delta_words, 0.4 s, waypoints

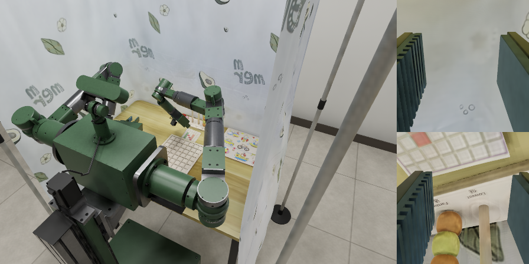R -71 919 1099, 42 85 33, -61 0 79, 34. L -345 886 1098, 17 27 95, -98 0 17, 33. Camera 997, 0 67 75, 100 0 0

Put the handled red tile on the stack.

R right 36 down 1 near 83 tipaway 1 cw 28 tipright 2 close 1 L tipaway 0 close 1
